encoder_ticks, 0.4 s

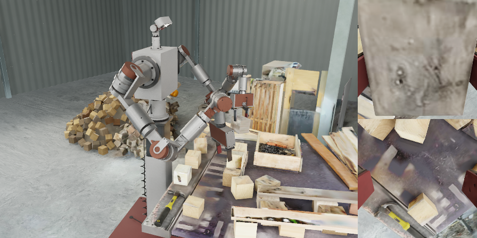R joints 145 -66 -111 -94 50 125 -11, 471 -321 265, 13 12 -98, 68 -73 0, 84. L joints -129 -92 135 -104 -37 120 -19, 485 174 281, 3 -16 -99, -70 -71 9, 78. Torso joints 205. Base. Head 0 57. Camera 685 -1696 950, -29 89 -34, 95 31 0
3694,1299,784,974,2614,3475,1928,84,582,1003,3584,866,1631,3416,1835,78,205,0,0,2048,2048,2700

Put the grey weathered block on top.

3694,1299,784,974,2614,3475,1928,84,547,952,3640,977,1617,3340,1994,62,205,0,0,2048,2048,2699
